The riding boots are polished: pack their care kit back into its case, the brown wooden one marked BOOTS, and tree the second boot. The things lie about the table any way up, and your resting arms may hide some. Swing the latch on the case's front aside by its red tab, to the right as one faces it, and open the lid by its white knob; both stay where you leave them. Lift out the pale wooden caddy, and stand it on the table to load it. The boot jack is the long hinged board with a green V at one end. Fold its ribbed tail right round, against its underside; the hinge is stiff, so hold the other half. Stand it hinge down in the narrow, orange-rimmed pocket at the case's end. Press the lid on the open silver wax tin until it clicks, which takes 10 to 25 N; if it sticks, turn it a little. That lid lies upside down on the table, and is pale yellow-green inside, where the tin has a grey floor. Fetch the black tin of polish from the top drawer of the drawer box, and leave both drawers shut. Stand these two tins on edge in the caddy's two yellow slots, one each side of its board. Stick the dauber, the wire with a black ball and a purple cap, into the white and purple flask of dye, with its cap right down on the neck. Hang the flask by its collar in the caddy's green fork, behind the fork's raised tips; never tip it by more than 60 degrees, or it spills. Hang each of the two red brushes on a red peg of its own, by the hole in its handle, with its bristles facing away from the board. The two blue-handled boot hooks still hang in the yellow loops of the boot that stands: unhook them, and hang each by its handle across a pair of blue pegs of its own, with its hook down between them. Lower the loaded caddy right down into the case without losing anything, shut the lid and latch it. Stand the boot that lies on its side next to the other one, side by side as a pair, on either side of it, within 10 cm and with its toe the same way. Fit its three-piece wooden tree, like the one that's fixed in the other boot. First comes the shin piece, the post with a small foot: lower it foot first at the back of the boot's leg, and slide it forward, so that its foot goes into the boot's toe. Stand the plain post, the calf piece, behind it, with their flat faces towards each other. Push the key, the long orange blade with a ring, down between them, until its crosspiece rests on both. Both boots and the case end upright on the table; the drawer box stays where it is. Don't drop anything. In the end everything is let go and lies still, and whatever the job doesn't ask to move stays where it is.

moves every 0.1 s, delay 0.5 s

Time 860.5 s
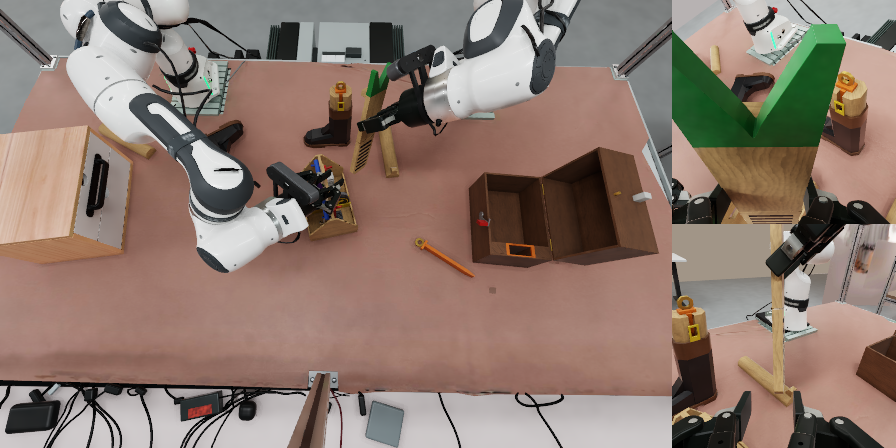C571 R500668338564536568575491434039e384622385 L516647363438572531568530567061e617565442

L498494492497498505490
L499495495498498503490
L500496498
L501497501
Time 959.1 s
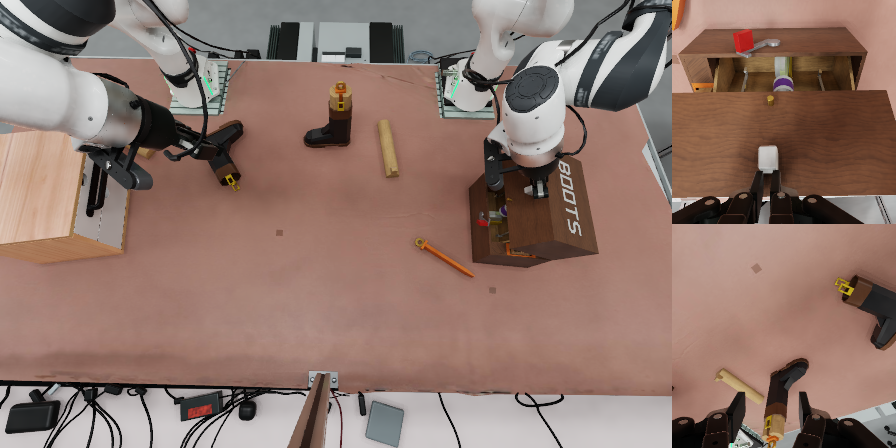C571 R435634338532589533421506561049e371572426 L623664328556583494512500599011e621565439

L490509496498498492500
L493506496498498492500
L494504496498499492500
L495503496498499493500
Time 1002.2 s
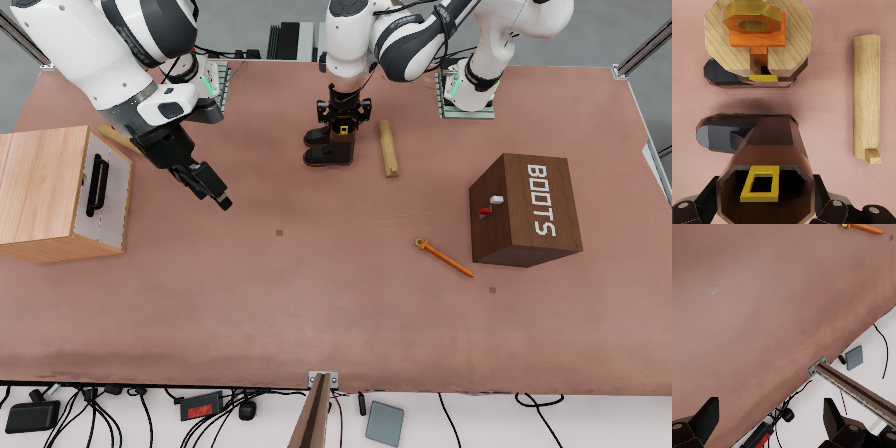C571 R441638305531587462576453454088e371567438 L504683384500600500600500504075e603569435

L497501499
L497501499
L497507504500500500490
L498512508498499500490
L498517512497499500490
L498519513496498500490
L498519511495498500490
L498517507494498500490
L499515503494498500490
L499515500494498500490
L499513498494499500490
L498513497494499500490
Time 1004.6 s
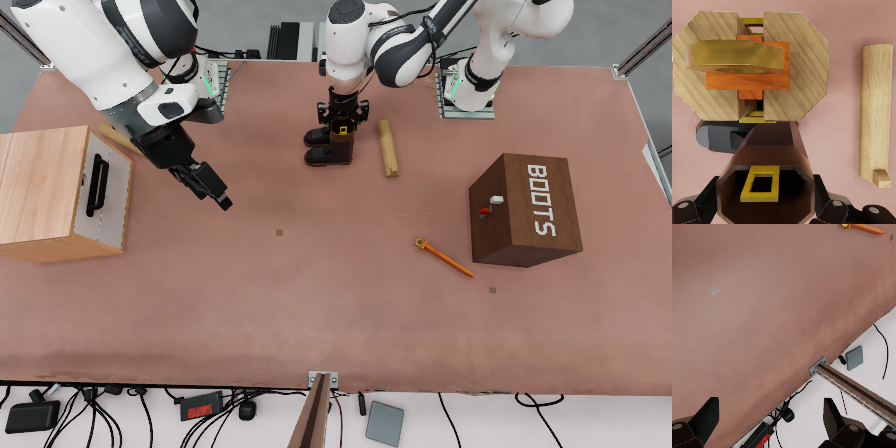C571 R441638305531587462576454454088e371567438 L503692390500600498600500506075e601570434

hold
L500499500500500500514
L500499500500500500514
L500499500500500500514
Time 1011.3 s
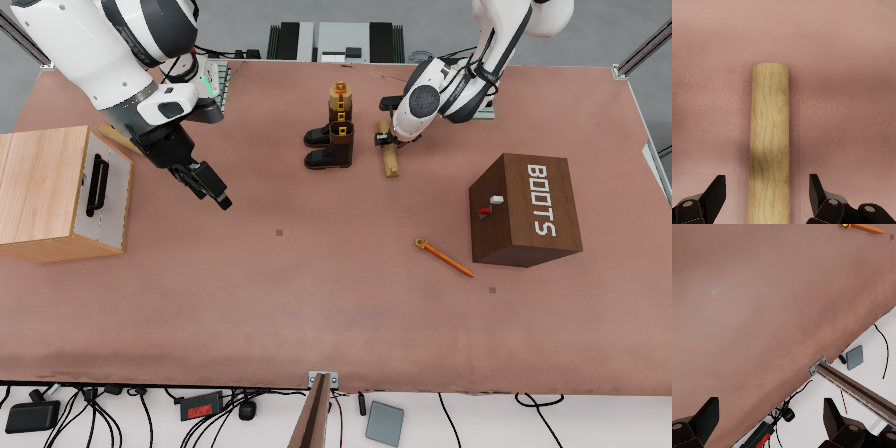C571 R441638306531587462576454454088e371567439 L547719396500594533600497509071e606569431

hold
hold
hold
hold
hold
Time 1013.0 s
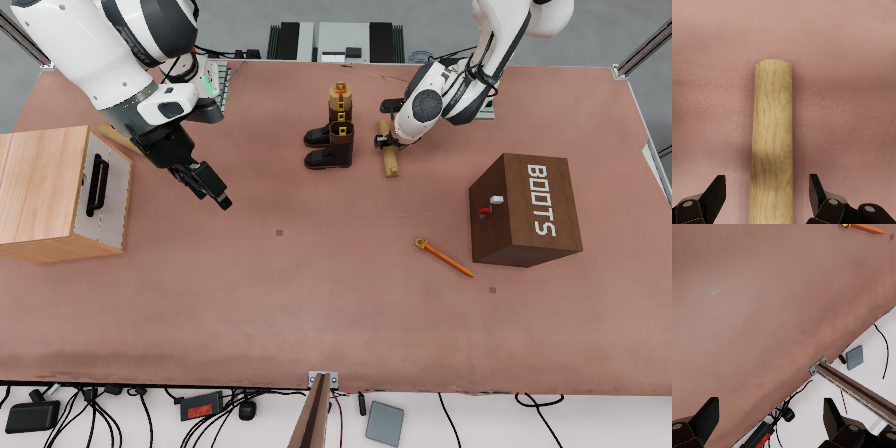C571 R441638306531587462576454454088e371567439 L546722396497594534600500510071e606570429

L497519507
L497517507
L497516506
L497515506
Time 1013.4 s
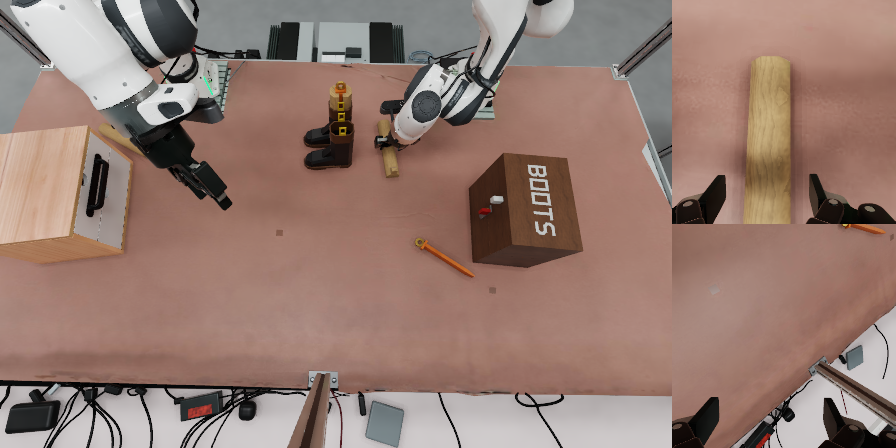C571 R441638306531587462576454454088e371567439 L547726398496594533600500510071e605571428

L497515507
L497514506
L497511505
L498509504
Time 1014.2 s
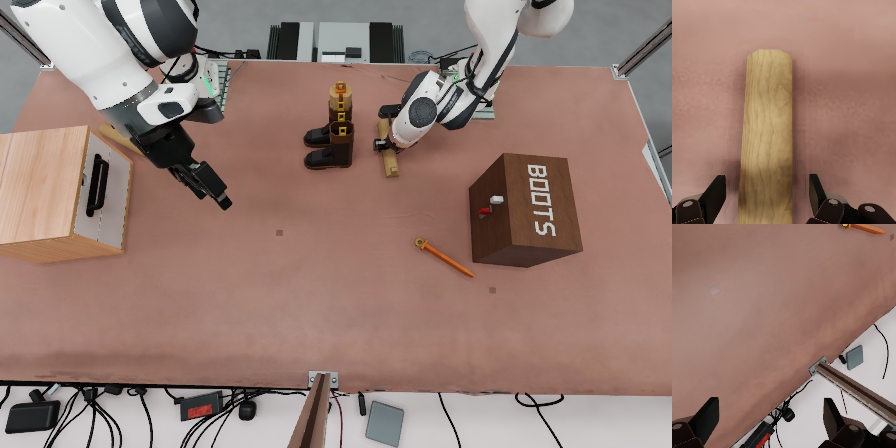C571 R441638306531587462576454454088e371567439 L547732400496594534599500510071e602574423

L499505502
L499503500
hold
L500500497
L499499497
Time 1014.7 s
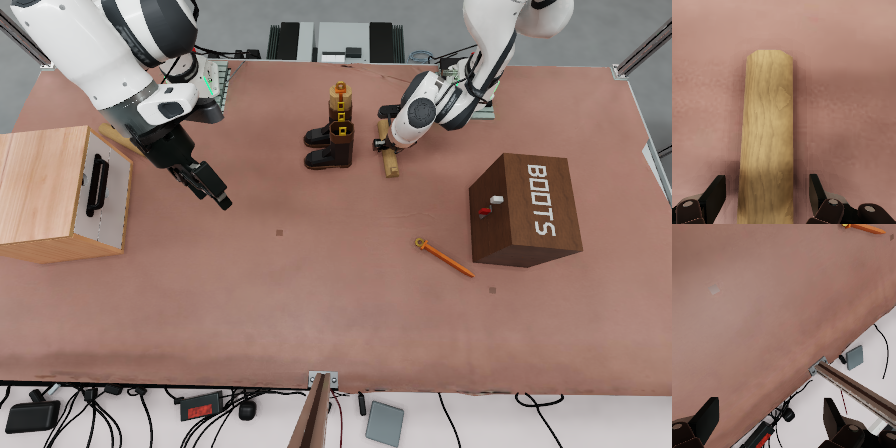C571 R441638306531587462576454454088e371567439 L546733401496594534600500510071e602574422

L499499498
hold
hold
hold
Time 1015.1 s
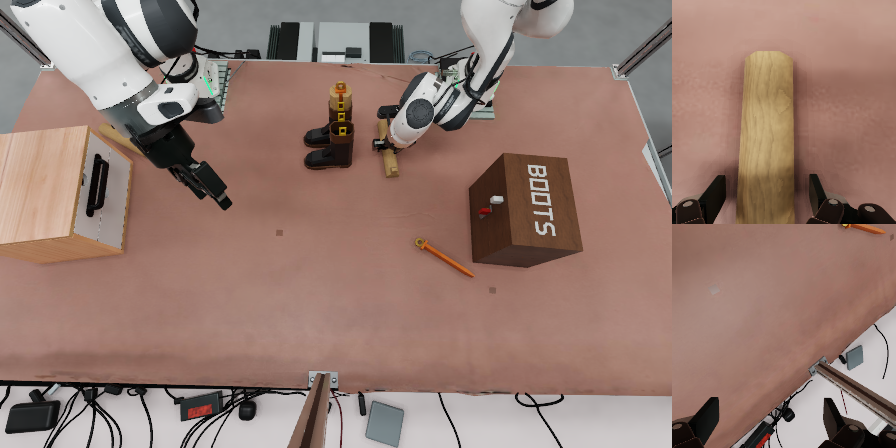C571 R441638306531587462576454454088e371567439 L546734401497594534600500510071e601575421

hold
hold
L501500501500501500460
L501500501500501500460
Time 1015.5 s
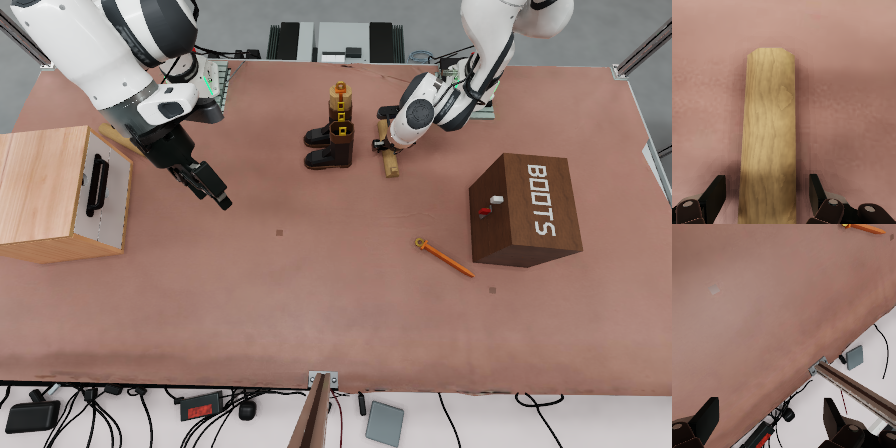C571 R441638306531587462576454454088e371567439 L546734401496594534600500510071e601575421

L501500501500501500460
L501500501500501500460
L501500501500501500460
L501500501500501500460
L501500501500501500460
hold
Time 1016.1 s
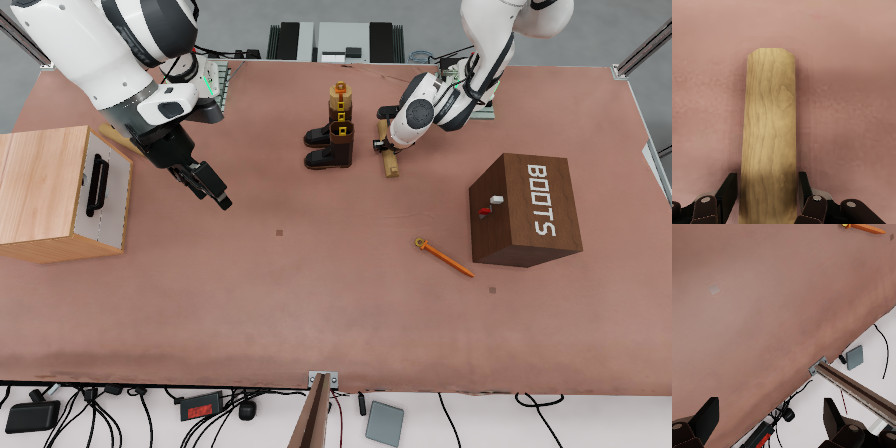C571 R441638306531587462576454454088e371567439 L546734401496594534600500510050e601575421

hold
hold
hold
hold
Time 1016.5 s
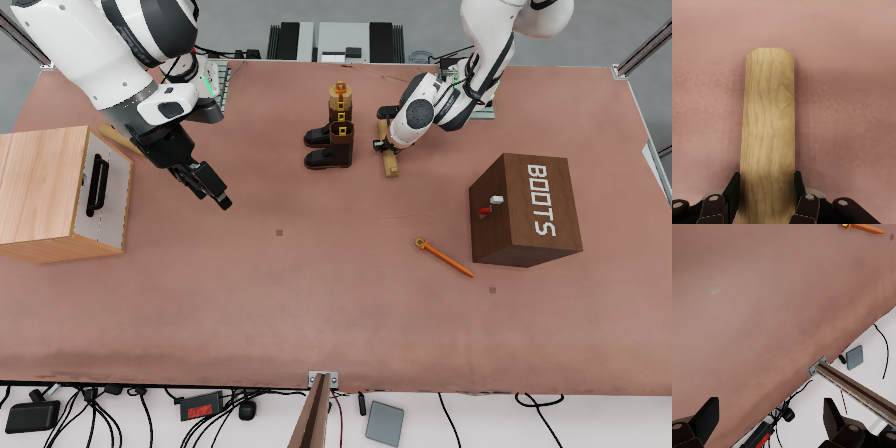C571 R441638306531587462576454454088e371567439 L546734401496594534600500510045e601575421

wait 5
R503495500501503497500 L501489500
R505490501503506495500 L501478500
R511483503506511491500 L501464498
R515477505508515488500 L501451493499498500490
R519477508509517487500 L500444481498496502490
R521478509510517487500 L500442472497493504490
R517483509509513490500 L499452474497492505490
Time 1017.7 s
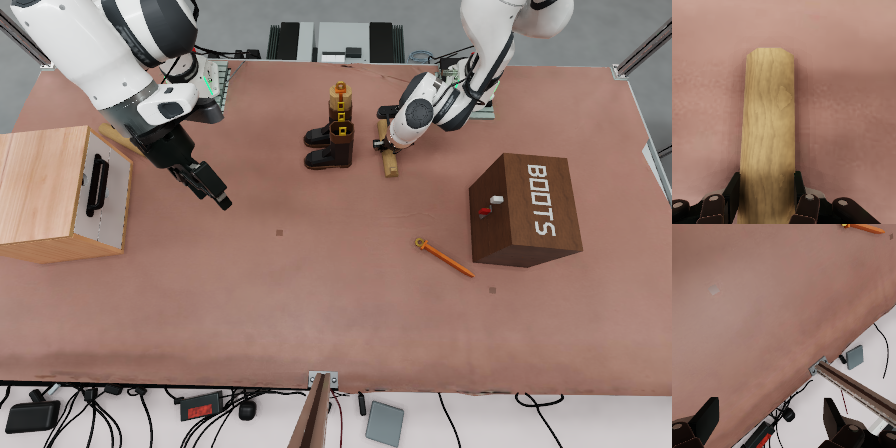C571 R441638306531587462575453453088e371567439 L546734401497594534600500509045e601575422

R516486509508512491469 L498456472498491506490
R515488509508512491469 L497458471499490508490
R517488509509512490470 L496456467500489509490
R513491508507509493486 L495463473500491508490
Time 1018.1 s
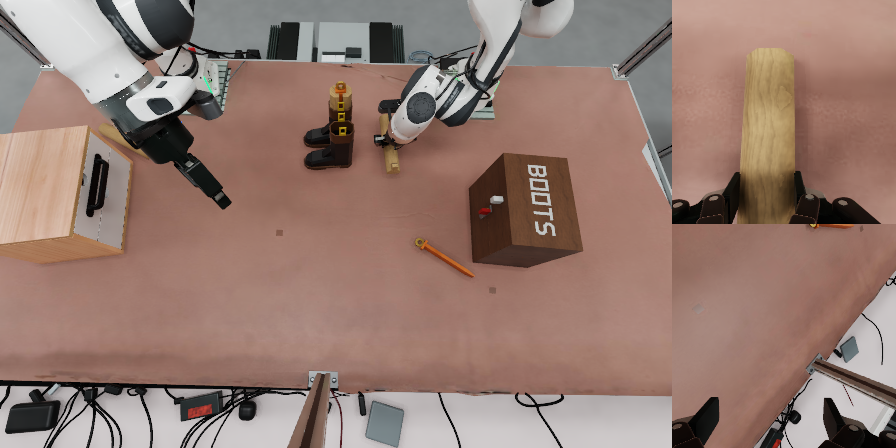C571 R445633306535586463561449440088e371567439 L546725400498594535600500508045e604571427

R513491508507509493500 L496461472500490508490
R515491507508510492500 L495459472500489509490
R517490508509511491500 L495454468500488511490
R514492507507508493500 L495461475500491510490
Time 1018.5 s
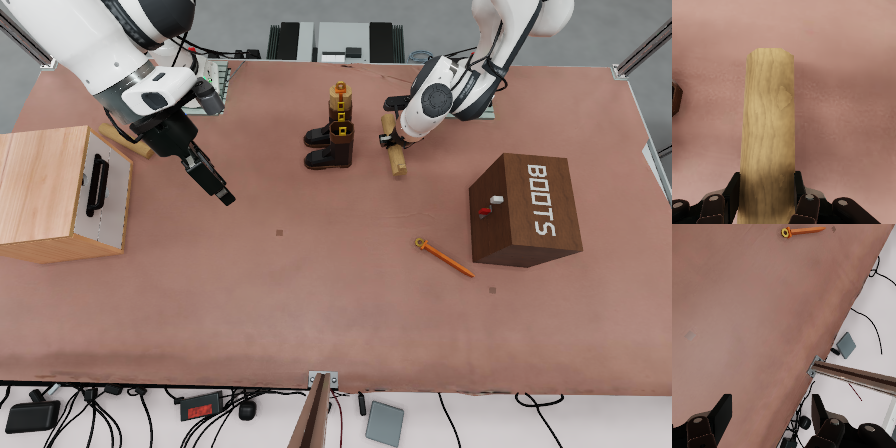C571 R448630307538585464549448430070e372567439 L547716393494595532599502512045e609568434

R515492507507508493500 L496459473499490510490
R516493507508509492500 L495457472500489510490
R519492507509511491500 L495453468500488512490
R516493506508508493500 L495460475500491510490
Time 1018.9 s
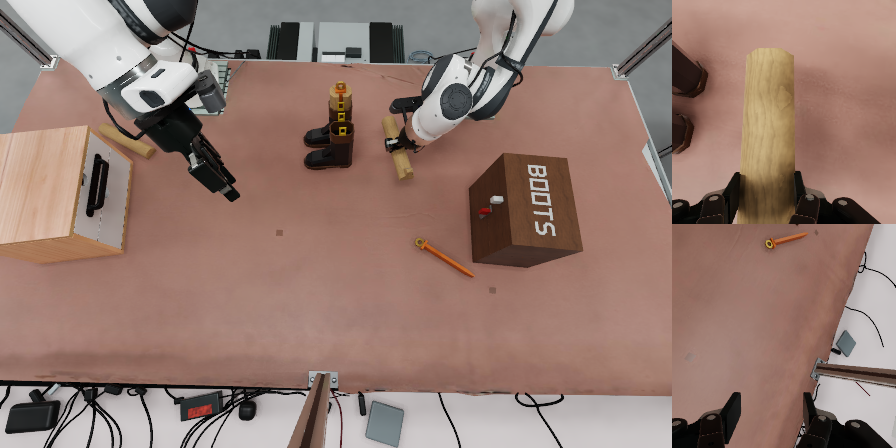C571 R452628309541584465535450421056e372567439 L548707383486594531597507521045e612567437

R517493506508508492500 L496458473500490511490
R518494505509509491500 L495457472500489511490
R520494505510510490500 L495452467500488513490
R517495504508507493500 L495459474500490511490
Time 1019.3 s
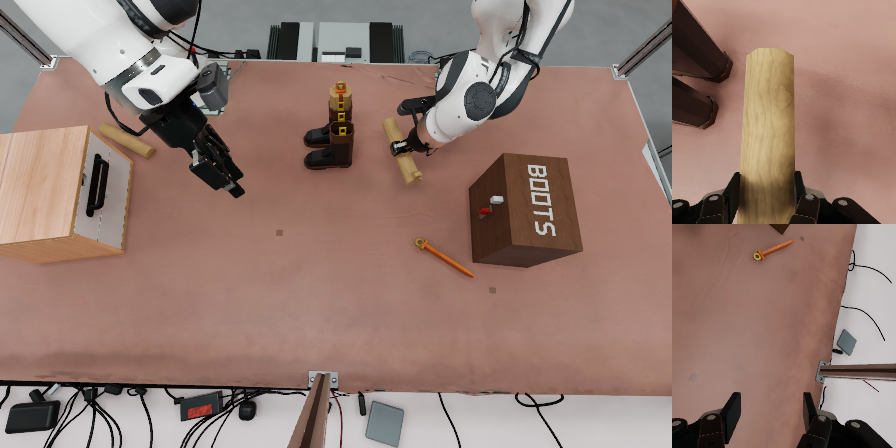C571 R456626310543583466523453415056e372567439 L549699376478593529595513529045e614566439

R518495504508507492500 L495457473500490512490
R520495504509509492500 L494456471500489513490
R522495504511510490500 L494451467500488514490
R519496502509507492500 L495458473500490512490
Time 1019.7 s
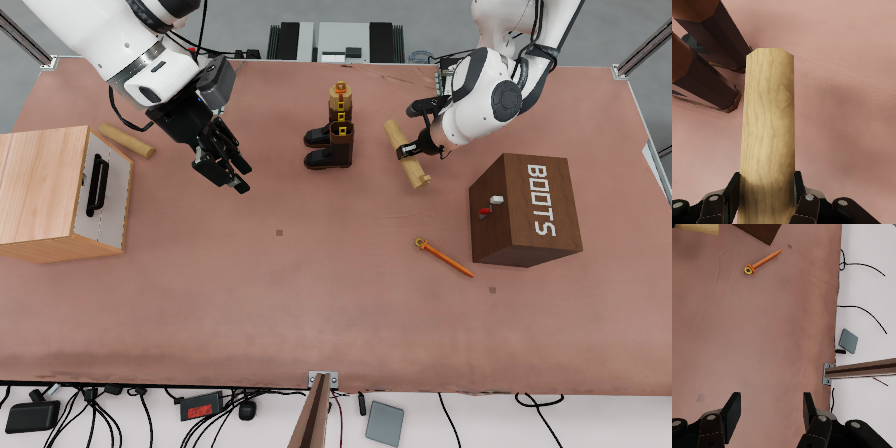C571 R459625312545583467511458410056e373567439 L550691368470592527591519537045e616565441

R520496502509507492500 L496457472501490512490
R520496502510508491500 L495455471501489513490
R523495504511510490500 L494450466501487515490
R519496503509507492500 L494458472501490512490
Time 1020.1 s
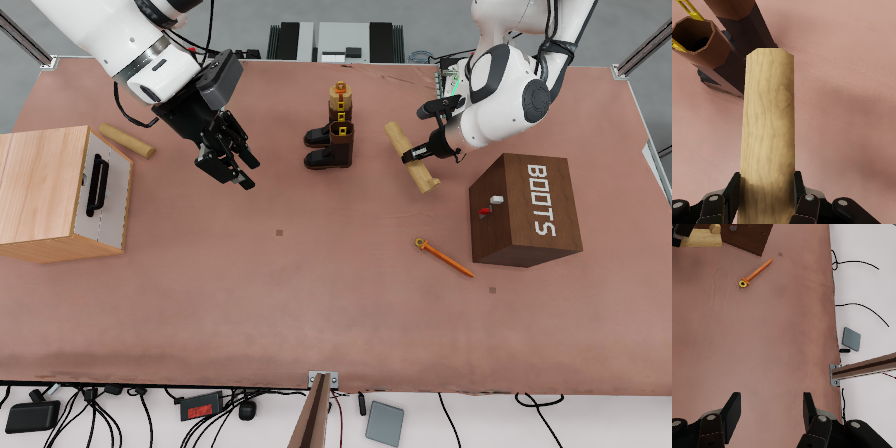C571 R462623313547582468501462407056e373567440 L551684361463590524587524543045e617565441

R520496503509507492500 L495457471501489513490
R521496503510508492500 L493455469502488514490
R523495503511510490500 L493451464503486516490
R520496502509507492500 L494459470502489513490
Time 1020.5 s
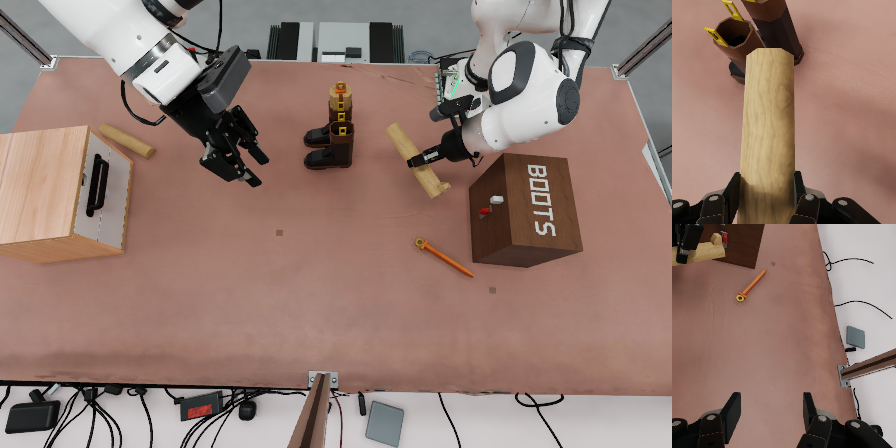C571 R466623315550581469490470405056e373567439 L551676353455587521581530550045e619565441

R521496502509507492500 L493459467503488513490
R522496502510508491500 L491458465504487514490
R524495503511510490500 L489454459505486516490
R526495503512511490500 L488453455506485518490
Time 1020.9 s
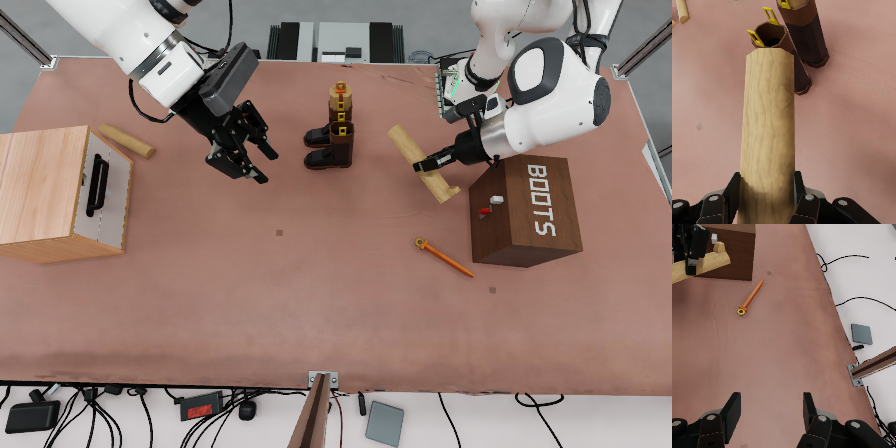C571 R470622316552580471477480405056e374567438 L552666345444581517572537558045e620565441

R527495503513512489500 L487453452506485519490
R527495502512511489500 L487457454506486518490
R529495502513512488500 L479462454506486518490
R531495502514514488500 L471466454506486518490
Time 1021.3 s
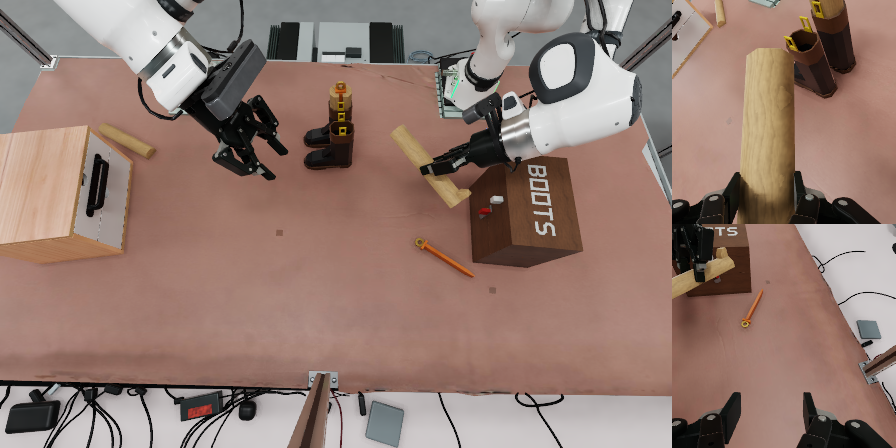C571 R474621318555579473468490406056e374568437 L552657338436576513563542565045e621565440

R526496500511511490500 L474473463505489515490
R528495501513512489500 L473480468504491512490
R530495502514513488500 L472485472503492510490
R533495503517515487500 L476486477502493509490
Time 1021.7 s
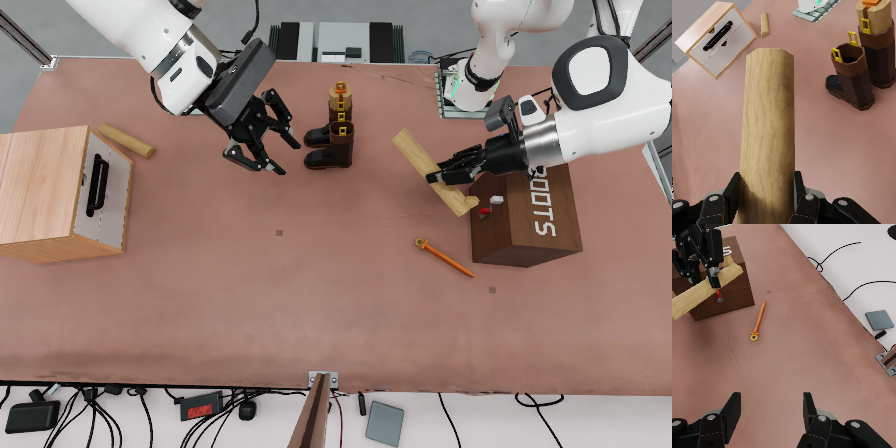C571 R480620320558578475456504410056e374568436 L550647327425566507548547574045e621566436

R535495504518515487500 L482486481501494507490
R536495504519516487500 L488486483501495506490
R537495504519516487500 L491485484501495505490
R537495503520516487500 L492484485501495505490
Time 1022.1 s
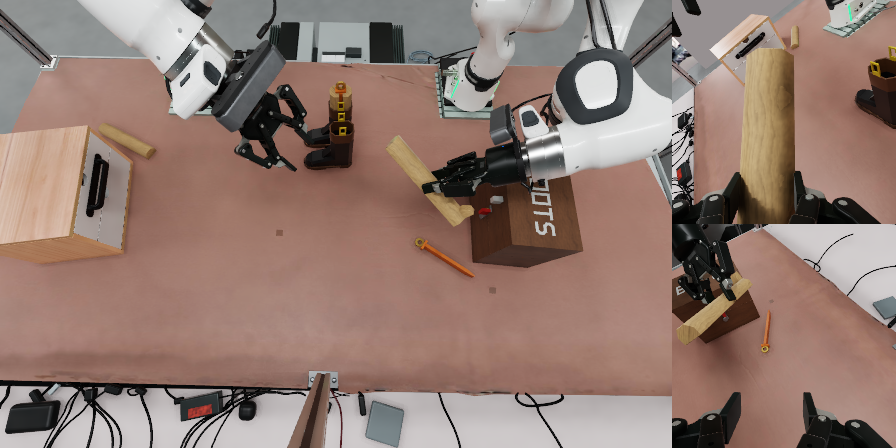C571 R486620322561576477445519419056e375569434 L545644320419558504538548579045e621567430

R537496504520516487500 L492484486501495505490
R536496503520515487500 L493488488500496504490
R535497503520515487500 L496493492500497503490
R526497500514511490500 L497498496
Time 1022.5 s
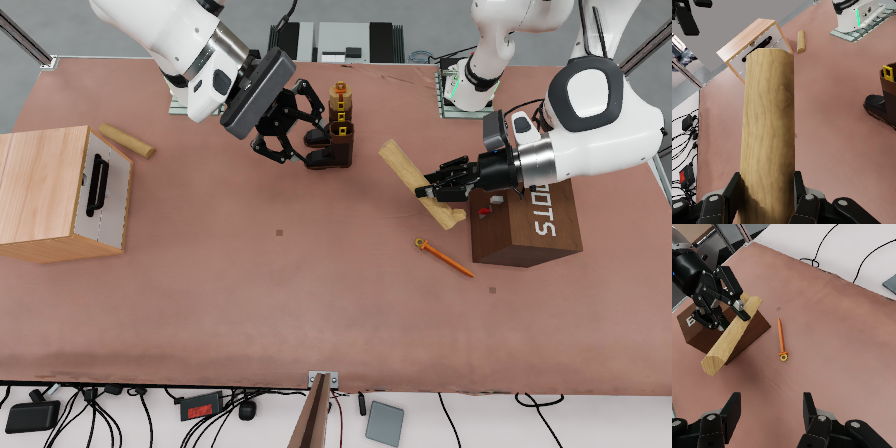C571 R493619325565573479436538434056e376570432 L541644319417556504536548580045e620568428

R524498499512509492500 L499500498
R522497498510507493500
R522497499510507494500
R520497498508506494500
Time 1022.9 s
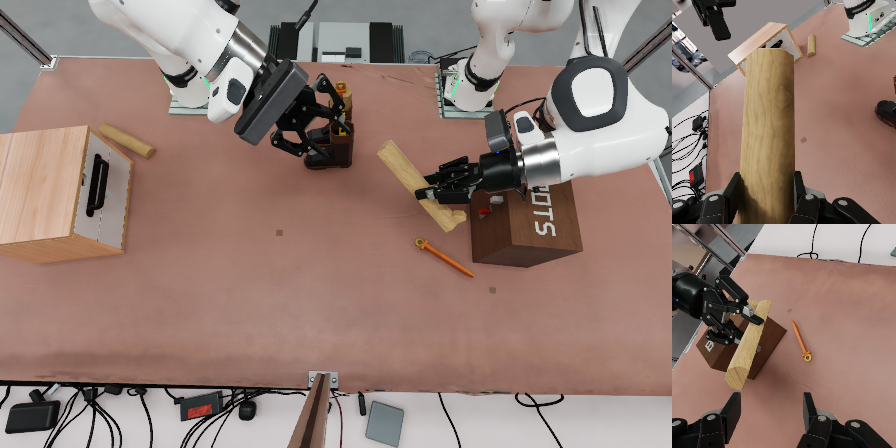C571 R502618328569570482431557454056e378571429 L540640316415553501531549582045e620568427

R516498497506504495500
R514499496504503496500
R514499496504503496500
R515498496504503496500
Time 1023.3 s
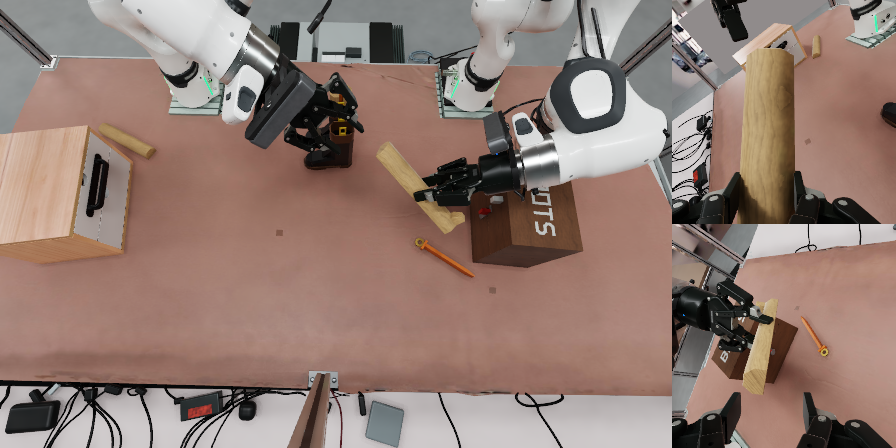C571 R508618330572568484431566469056e379572427 L539640315414552500530549582045e620569427

R516498497504503496500
R514498497503503496500
R512499495502502497500
R509499495501501498500
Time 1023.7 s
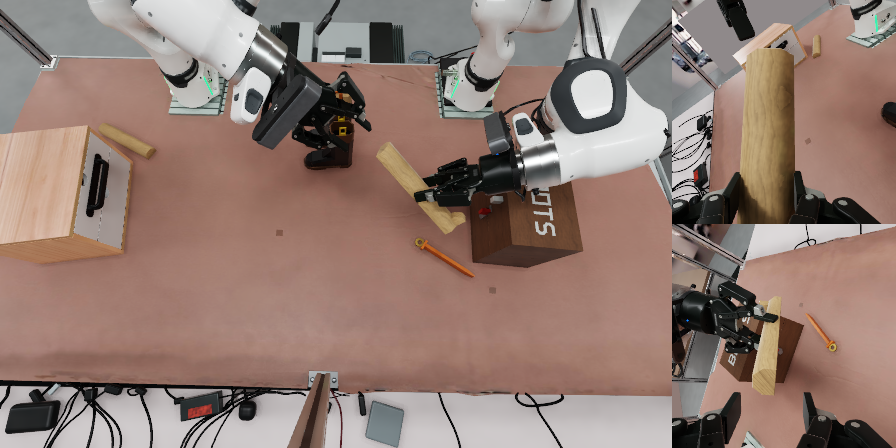C571 R511618331573567485432569475056e380573426 L539640315414552500530549582045e620569427

R507499494
R507499494
R506499494
R506500495
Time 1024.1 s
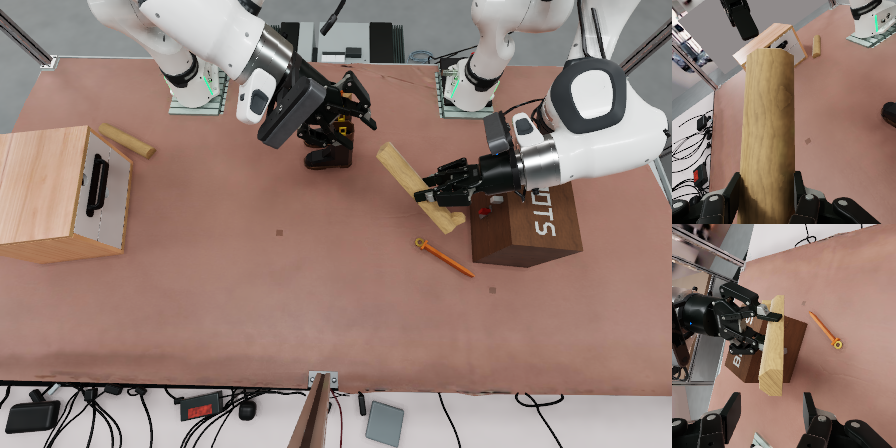C571 R513618332574566486433571479056e381574425 L539640315414552500530549582045e620569427

R505500496
R503500498
hold
hold
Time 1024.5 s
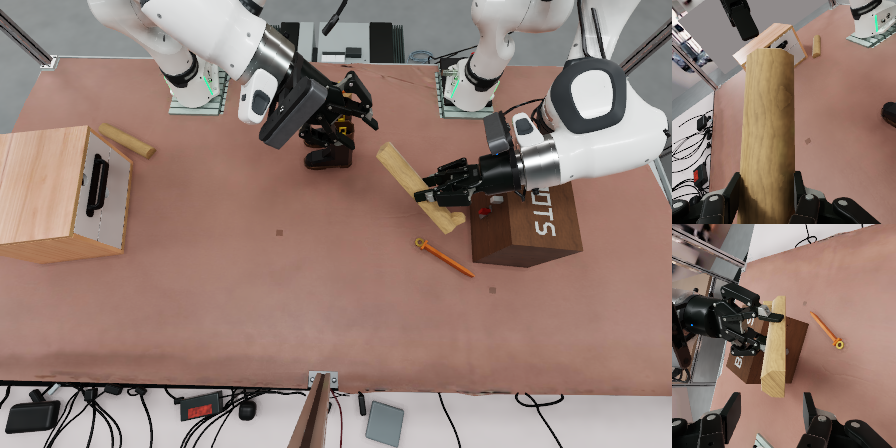C571 R514618331574565486433572480056e381574425 L539640315414552500530549582045e620569427

R498499500
R498500501
R498500501
R498501501
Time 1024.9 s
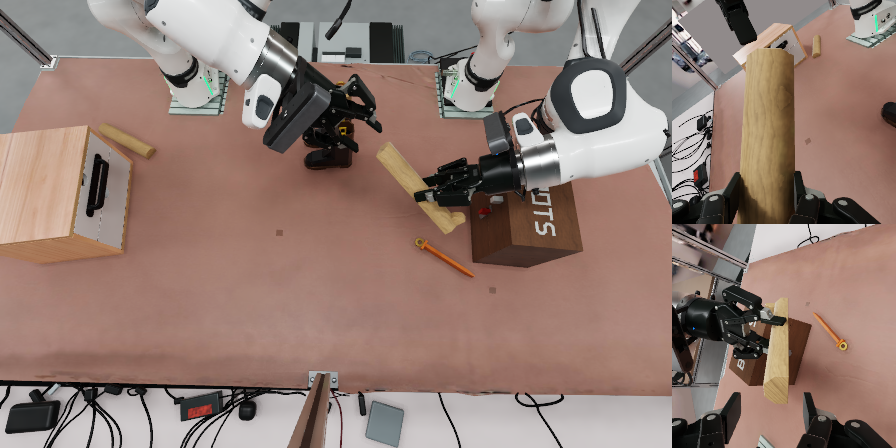C571 R516618330575564486434573480056e382575423 L539640315414552500530549582045e620569427

R498501501
R498501501
R498501501
R498501501
R506508500
R514515499
R520520498
R524523497
R523521495
R520517493
R516510492
R514507492
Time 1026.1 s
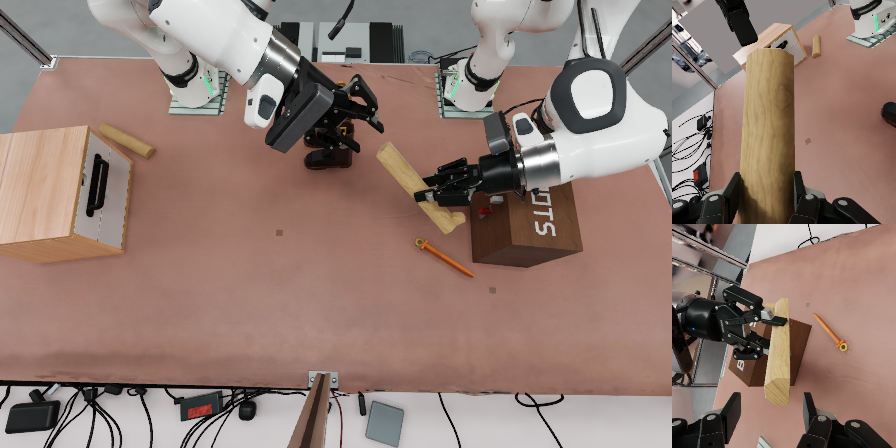C571 R516618330575565486434572480056e383575423 L539640315414552500530549582045e620569427

R513505493
R513505493
R513506494
R513507494
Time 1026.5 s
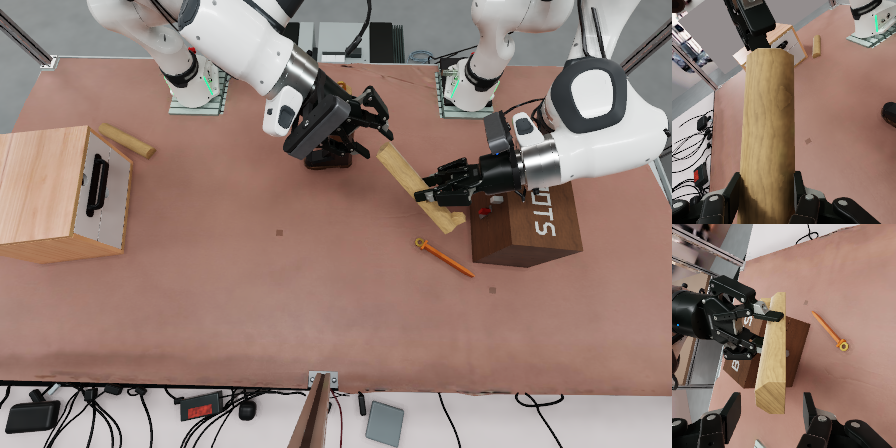C571 R522625331574565485433571480056e386578420 L539640315414552500530549582045e620568427

R511506494
R509504494
R507502494
R506501494
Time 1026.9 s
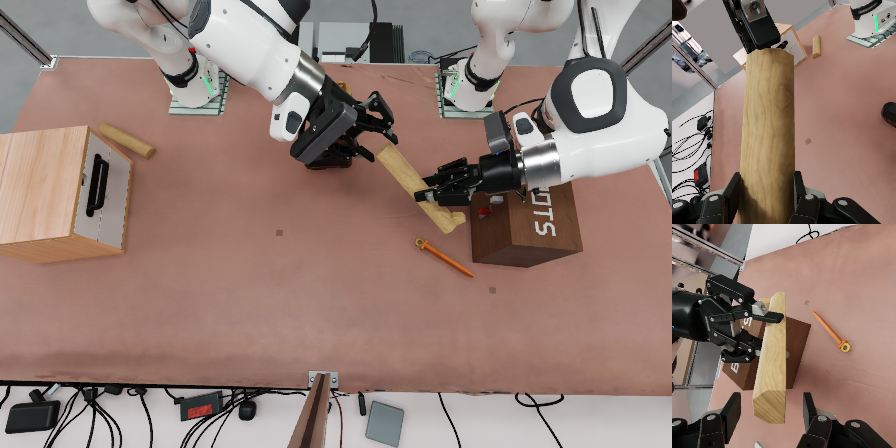C571 R524627330574565485433572480056e387580418 L539640315414552500530549582045e620568427

R505501495
R505501495
R505501496
R504501497
